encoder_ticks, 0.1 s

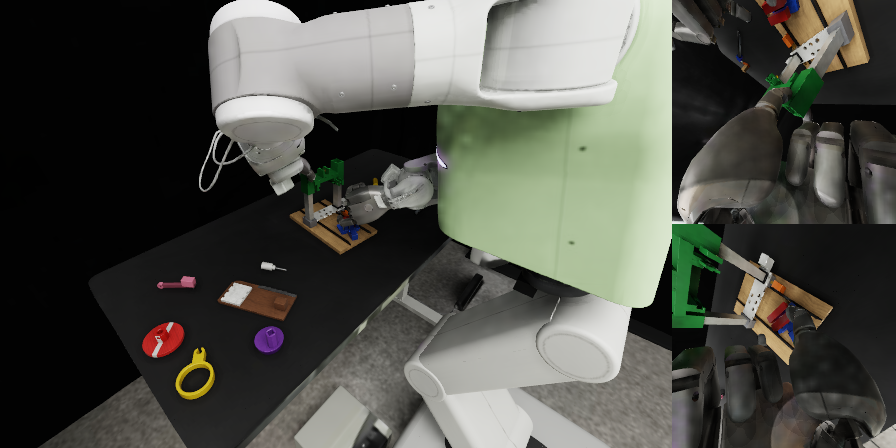R joints 28 -17 23 96 117 33 21, 377 15 87, 76 -42 -50, -48 -88 1, 55, tips -53 -65 200, -50 -131 201, -24 -79 96, -4 -83 91, 16 -88 80. L joints 97 -40 -30 81 -64 -10 4, 502 67 176, -8 -54 -84, 99 -12 -2, 30, tips -44 75 197, -44 115 197, -25 76 99, -5 79 94, 14 82 85. Camera -67 610 564, 53 -62 -57, -76 -65 0
2361,1854,2313,3142,3382,2421,2289,55,-53,-65,200,-50,-131,201,-24,-79,96,-4,-83,91,16,-88,80,3151,1598,1701,2975,1320,1930,2090,30,-44,75,197,-44,115,197,-25,76,99,-5,79,94,14,82,85

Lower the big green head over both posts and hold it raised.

2361,1854,2313,3142,3382,2421,2289,58,-53,-65,200,-50,-131,201,-24,-79,96,-4,-83,91,16,-88,80,3138,1607,1700,2960,1319,1922,2096,0,-45,75,197,-44,115,197,-25,76,99,-5,79,94,14,82,85
